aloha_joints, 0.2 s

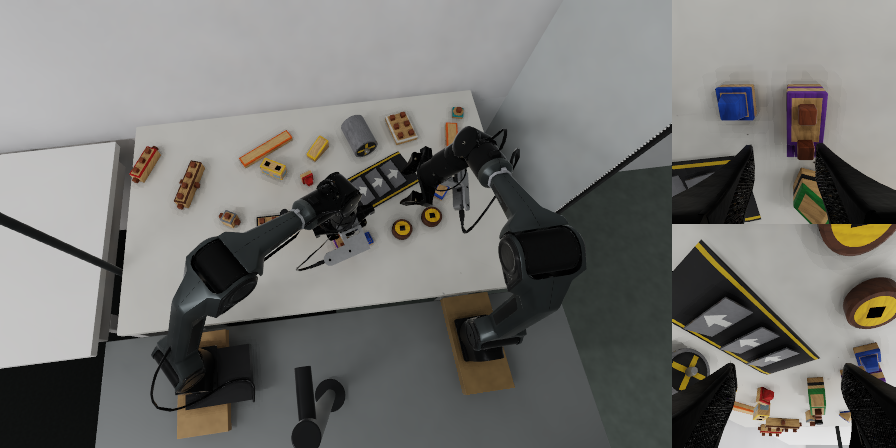R joints 0 102 -69 34 61 82, 358 -201 93, 11 50 -86, -98 17 -2, 80. L joints -56 122 -98 0 65 109, 273 -40 64, 5 -4 -100, -31 95 -5, 48. Camera -46 -5 908, 37 -2 -93, -9 -100 -2
[-0.970, 2.124, -1.713, -0.005, 1.138, 1.908, 0.51, -0.002, 1.781, -1.210, 0.591, 1.068, 1.438, 0.86]

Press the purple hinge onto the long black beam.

[-0.979, 2.087, -1.702, -0.018, 1.190, 1.912, 0.51, -0.002, 1.781, -1.210, 0.591, 1.068, 1.438, 0.86]
